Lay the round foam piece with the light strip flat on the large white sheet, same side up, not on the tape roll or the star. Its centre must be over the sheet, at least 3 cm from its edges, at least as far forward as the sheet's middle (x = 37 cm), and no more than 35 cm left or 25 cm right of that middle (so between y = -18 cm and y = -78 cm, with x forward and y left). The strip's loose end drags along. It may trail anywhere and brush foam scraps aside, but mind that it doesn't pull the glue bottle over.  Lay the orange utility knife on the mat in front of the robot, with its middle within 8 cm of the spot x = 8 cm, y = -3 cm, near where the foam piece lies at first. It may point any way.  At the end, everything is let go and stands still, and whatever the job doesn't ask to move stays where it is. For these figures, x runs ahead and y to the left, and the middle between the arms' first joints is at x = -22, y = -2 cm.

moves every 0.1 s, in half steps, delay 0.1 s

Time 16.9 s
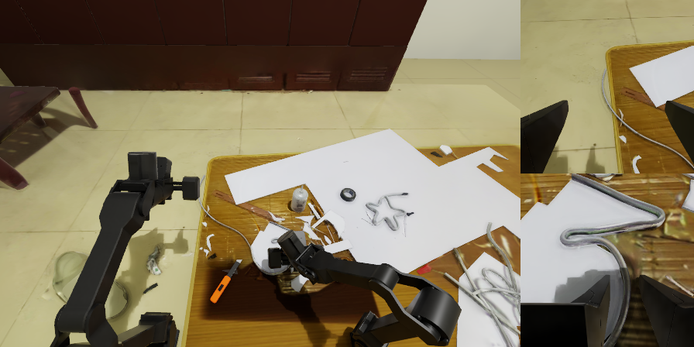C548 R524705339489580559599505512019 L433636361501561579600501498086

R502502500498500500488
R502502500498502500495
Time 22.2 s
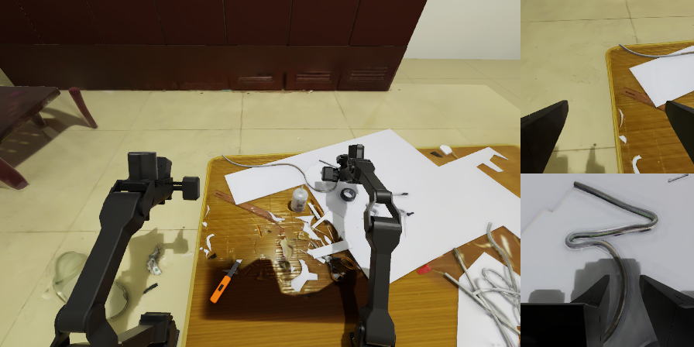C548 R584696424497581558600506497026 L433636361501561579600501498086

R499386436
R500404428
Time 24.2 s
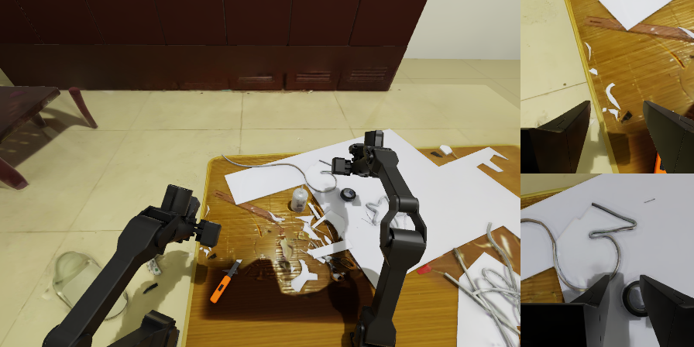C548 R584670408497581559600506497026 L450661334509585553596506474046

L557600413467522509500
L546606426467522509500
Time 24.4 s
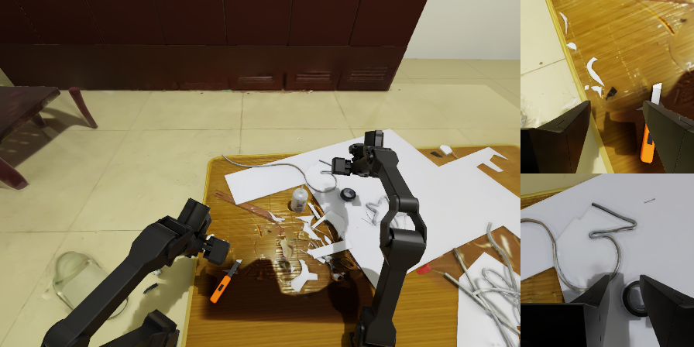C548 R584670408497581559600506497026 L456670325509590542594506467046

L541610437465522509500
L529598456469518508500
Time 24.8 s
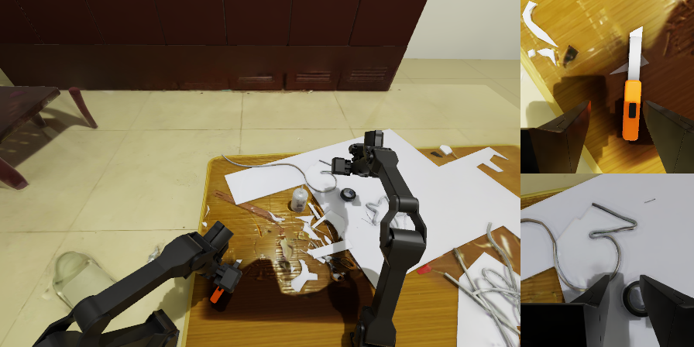C548 R584670408497581559600506497026 L463690314508598520588502453046

L507538489490506503500
L504516496
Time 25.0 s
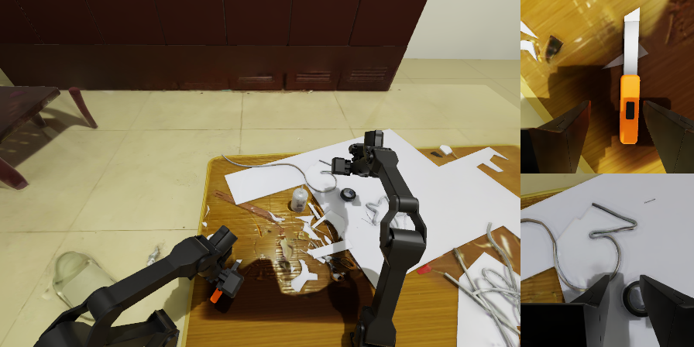C548 R584670408497581559600506497026 L464695312507599515587502450046

L502506498
hold
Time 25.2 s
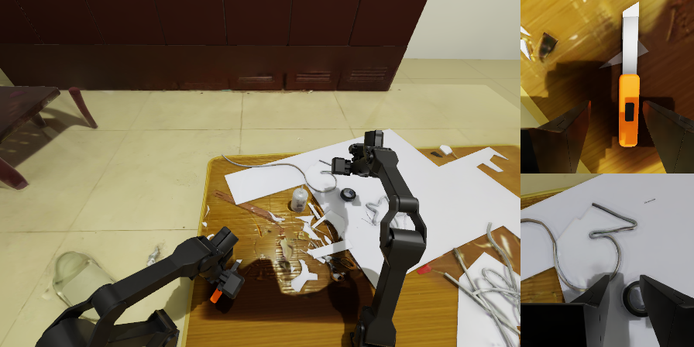C548 R584670408497581559600506497026 L464697312507599514586501450046

hold
L509510489
L520520478500498500500
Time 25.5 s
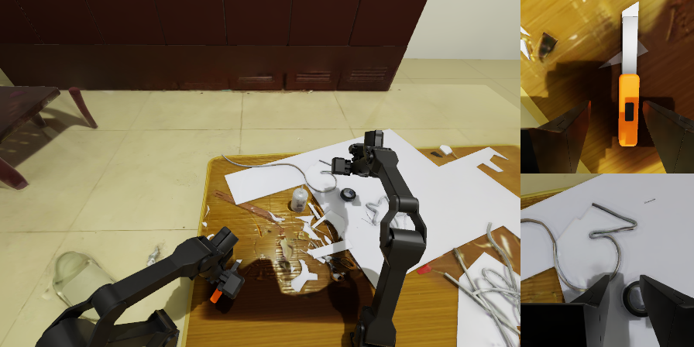C548 R584670408497581559600506497026 L465697311507599513586501449046

L517532483
L509538491
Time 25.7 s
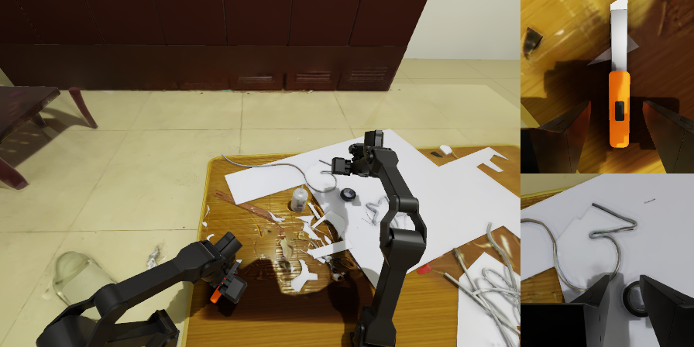C548 R584670408497581559600506497026 L467699309507599513586501450046

L502530498
L502520500
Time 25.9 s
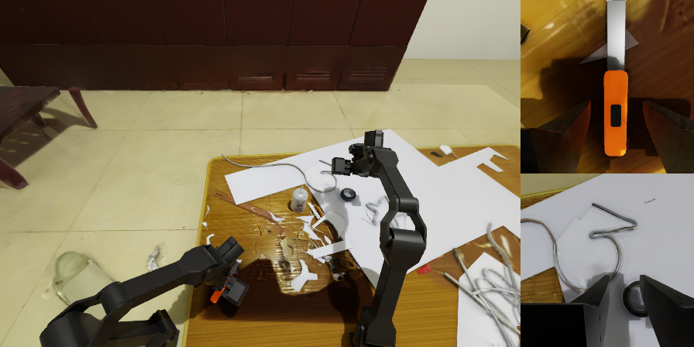C548 R584670408497581559600506497026 L467703309507599514586501450046

L500508500500498500463
L500504498500500500463
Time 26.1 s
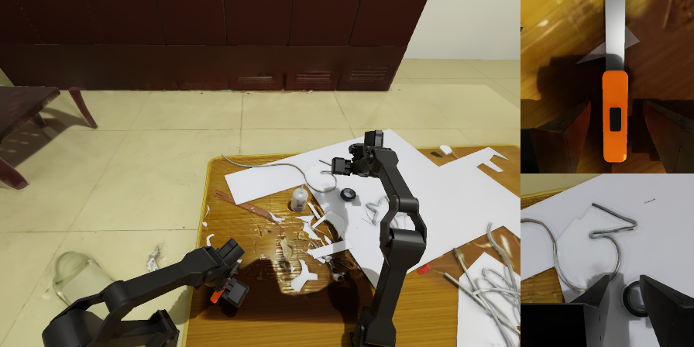C548 R584670408497581559600506497026 L468704308507599514586501450039

L500500500500500500477
L500500500500500500492
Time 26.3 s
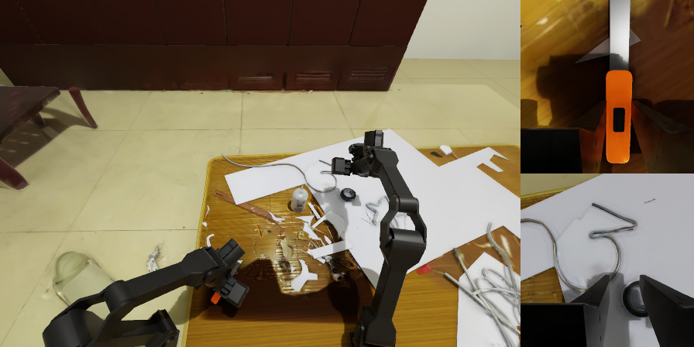C548 R584670408497581559600506497026 L467705308507599514587501450018

L502500502500500500492
L500500500500500500492
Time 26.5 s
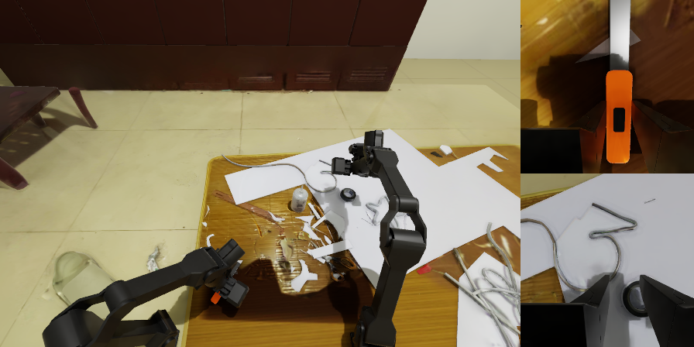C548 R584670408497581559600506497026 L467705308507599514587501450018

hold
hold
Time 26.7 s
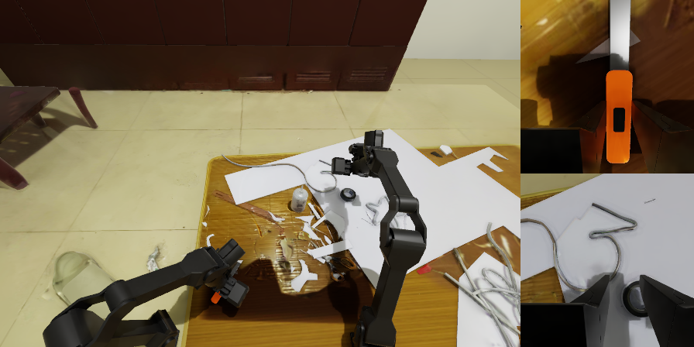C548 R584670408497581559600506497026 L467705308507599514587501450018

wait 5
L502480502
L502458502
L535444531
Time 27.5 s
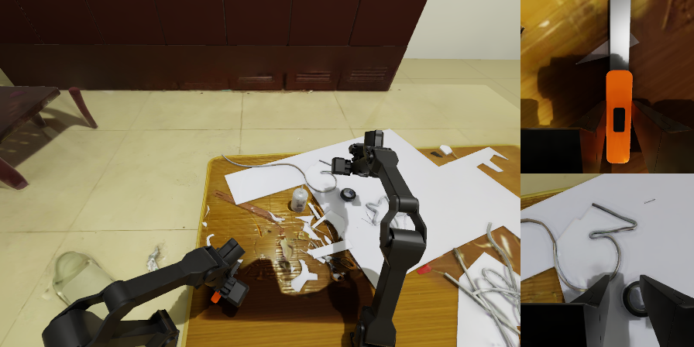C548 R584670408497581559600506497026 L468702309507599514587501450018

L562446555
L586462580
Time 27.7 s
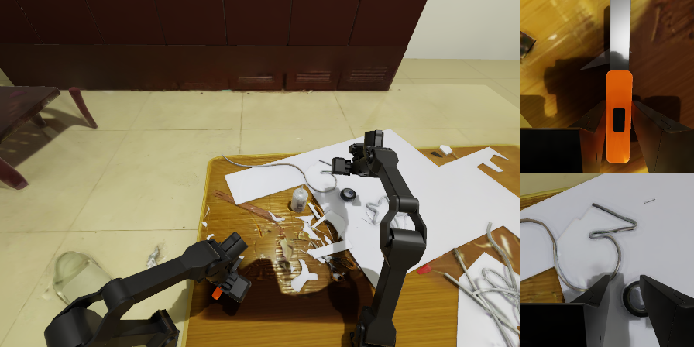C548 R584670408497581559600506497026 L471697312506599513587501450018

L591484583
L589500581
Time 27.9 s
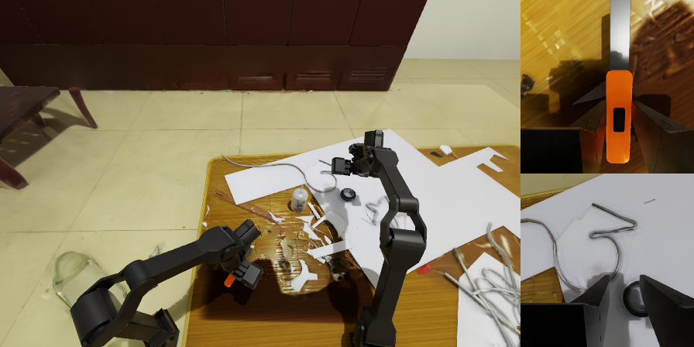C548 R584670408497581559600506497026 L480694320506599513587501450018

L586504580
L576514568
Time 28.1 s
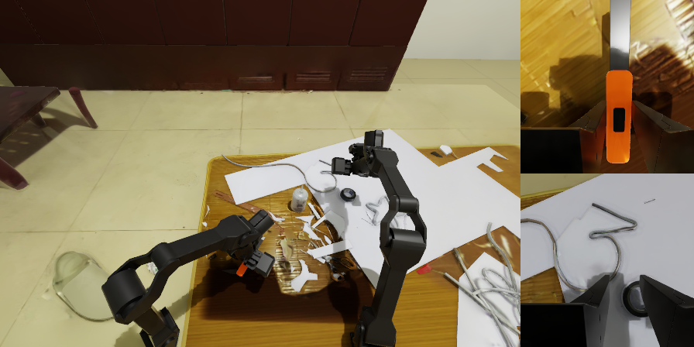C548 R584670408497581559600506497026 L489695328506599513587501450018

L565520559
L539534537
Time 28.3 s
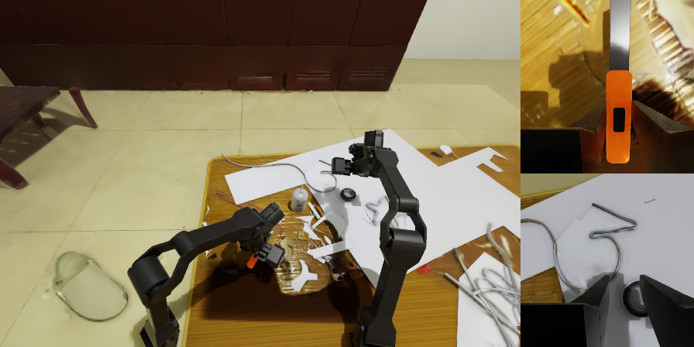C548 R584670408497581559600506497026 L496697334506599513587501450018

L522540520
L509534507
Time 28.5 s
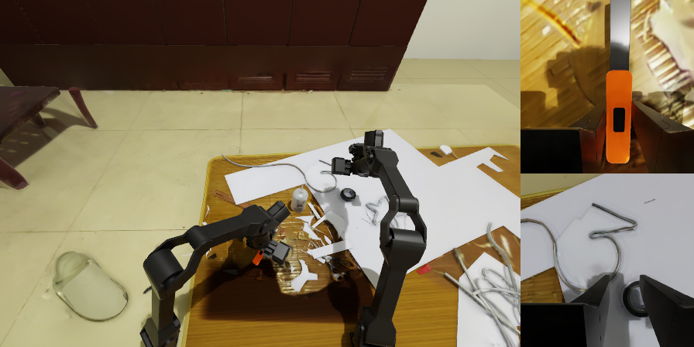C548 R584670408497581559600506497026 L500700337506599513587501450018

L502524502
L500510502
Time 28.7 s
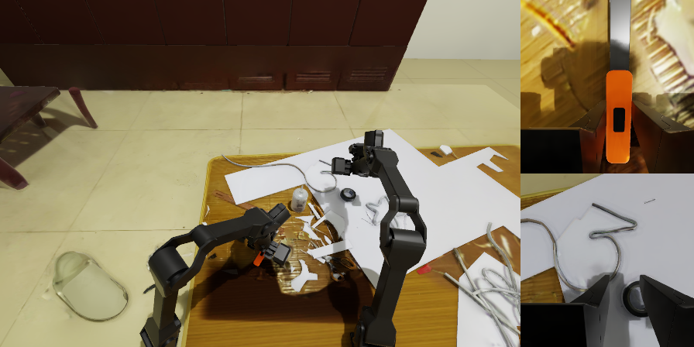C548 R584670408497581559600506497026 L500704338506599513587501450018

hold
hold
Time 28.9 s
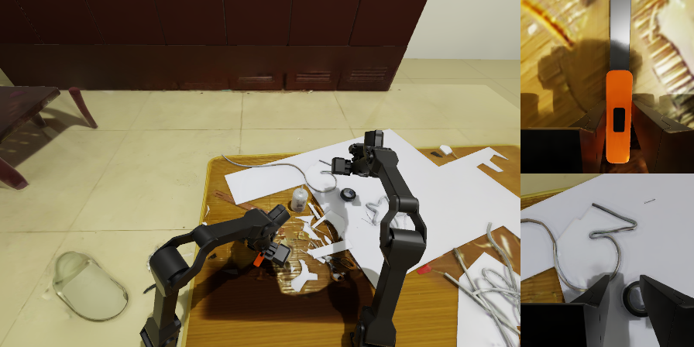C548 R584670408497581559600506497026 L500705338506599513587501450018

hold
L500498500500500500526
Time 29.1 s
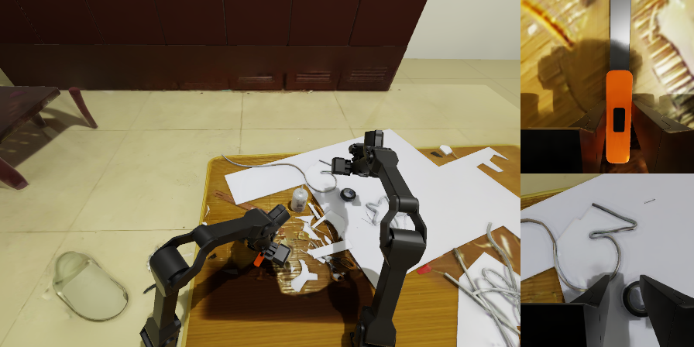C548 R584670408497581559600506497026 L500704338506599513587501450018

L500498500500500500526
L502484502500500500519
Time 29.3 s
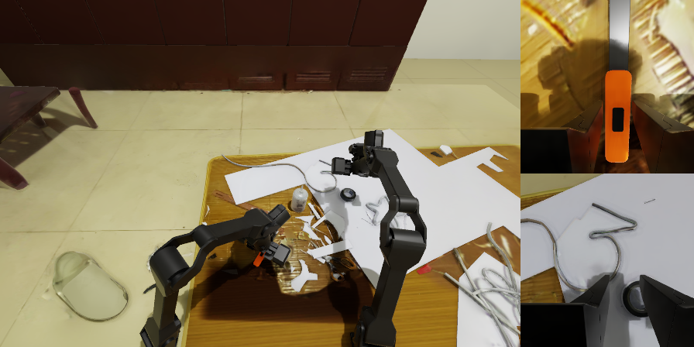C548 R584670408497581559600506497026 L500704338506599513587501450035

L500474500
L496444498
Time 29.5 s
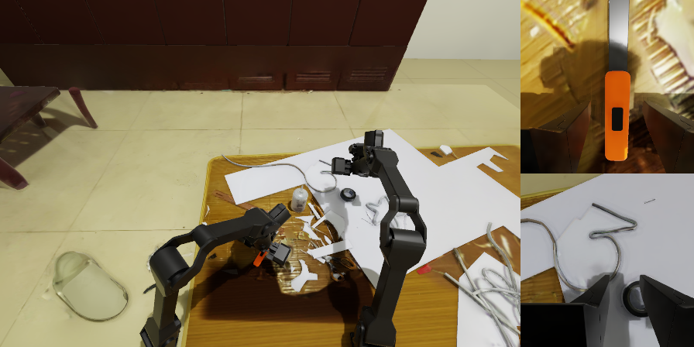C548 R584670408497581559600506497026 L500703338506599513587501450045

L490422495
L469398484
